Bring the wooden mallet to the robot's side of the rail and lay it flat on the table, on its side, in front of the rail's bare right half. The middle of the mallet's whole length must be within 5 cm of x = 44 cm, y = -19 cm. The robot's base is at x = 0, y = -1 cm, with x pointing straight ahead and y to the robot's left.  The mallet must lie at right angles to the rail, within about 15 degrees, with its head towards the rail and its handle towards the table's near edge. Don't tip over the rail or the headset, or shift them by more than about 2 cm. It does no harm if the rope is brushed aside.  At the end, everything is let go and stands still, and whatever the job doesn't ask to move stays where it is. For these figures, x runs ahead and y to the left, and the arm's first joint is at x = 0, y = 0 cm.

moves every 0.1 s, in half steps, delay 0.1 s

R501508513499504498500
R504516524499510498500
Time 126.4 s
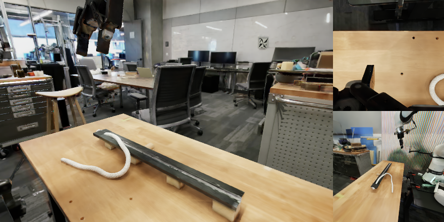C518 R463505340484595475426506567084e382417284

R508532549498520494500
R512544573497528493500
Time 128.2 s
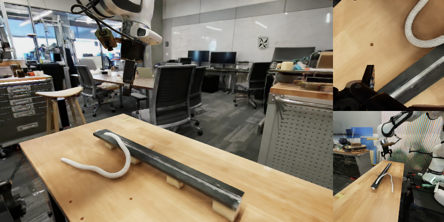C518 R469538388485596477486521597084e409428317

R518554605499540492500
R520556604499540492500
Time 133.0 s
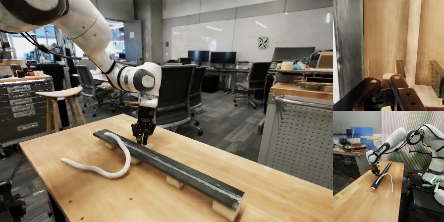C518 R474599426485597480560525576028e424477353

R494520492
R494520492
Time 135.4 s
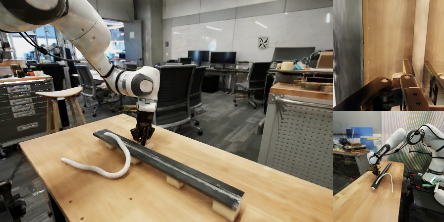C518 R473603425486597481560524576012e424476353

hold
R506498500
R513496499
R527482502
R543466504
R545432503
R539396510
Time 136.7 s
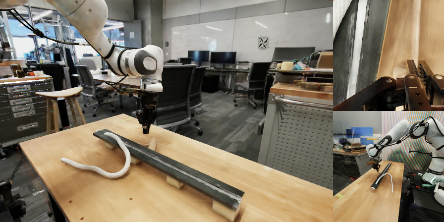C518 R479582421489597479546524586003e422464348

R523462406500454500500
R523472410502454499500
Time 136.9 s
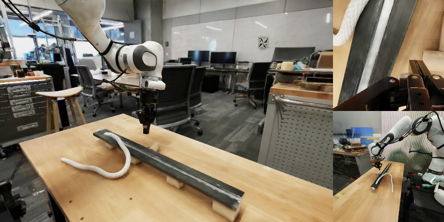C518 R480579415490597477538525589000e422459345

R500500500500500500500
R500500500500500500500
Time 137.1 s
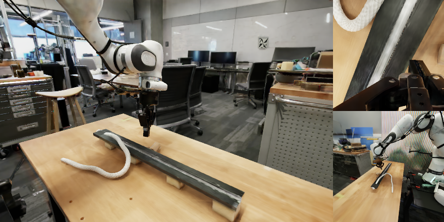C518 R481579406492597475528526592000e421454342

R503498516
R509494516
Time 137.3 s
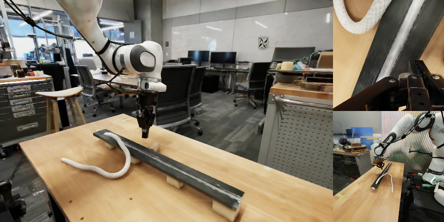C518 R480580405491596475529527592000e421454342

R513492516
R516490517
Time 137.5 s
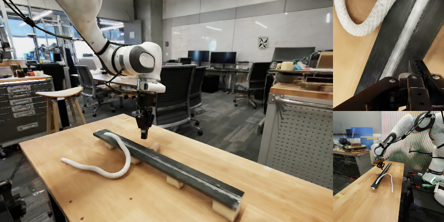C518 R479580405491596474529527592000e421454342

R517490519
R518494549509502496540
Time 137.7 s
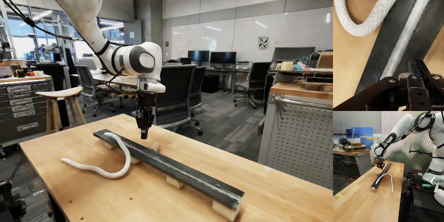C518 R479580405491596474529527592000e421454342

R519496577514506492540
R516502593517510493540
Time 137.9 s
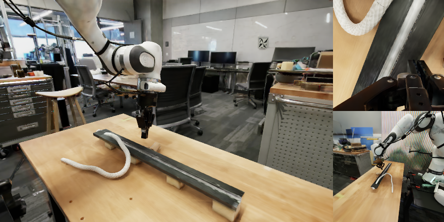C518 R480580407492597476530525592008e421454342

R512508580513508495540
R512512573511508495540
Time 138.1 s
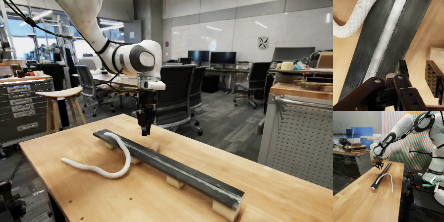C518 R481579412493598480532521592026e421455343

R513512566511508495540
R514510564511508495540
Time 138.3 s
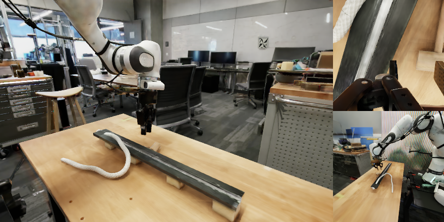C518 R481580416494598482534519592045e421456344

R512508558509508496534
R512506554507506497525
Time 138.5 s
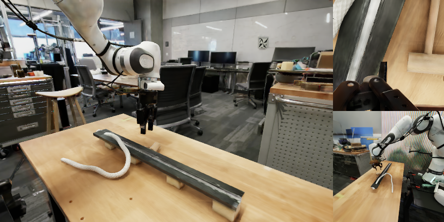C518 R481581419495599484535517592064e421458345

R510506548508506499515
R511506545508504499506
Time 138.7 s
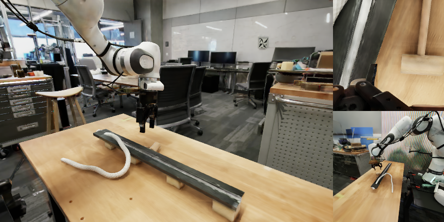C518 R481581421495599485537515592081e421459345

R510506544508504499500
R509504542506504498500
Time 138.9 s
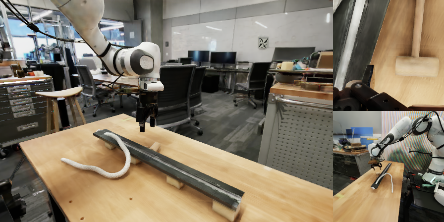C518 R481581423495599487537514592083e421460346

R508504540506504498500
R508502534506504498500
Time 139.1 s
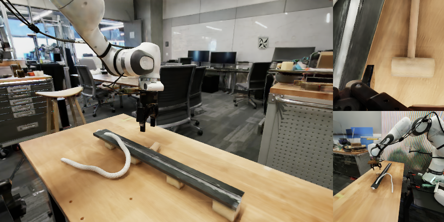C518 R481582424496599488538513592083e422460346

R508502529
R508502523
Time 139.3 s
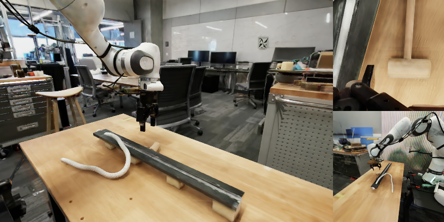C518 R481582426496599488539512591083e422461347

R509500520
R509500520
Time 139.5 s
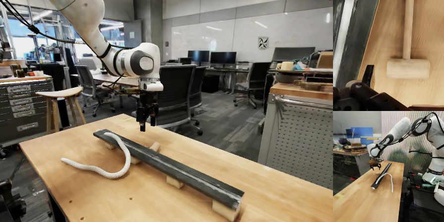C518 R481582426496599488539512591083e422461347

R509500520
R507500517
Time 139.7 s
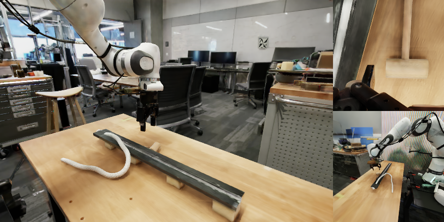C518 R482582426496599489539512591083e422461347

R504502514
R501502508
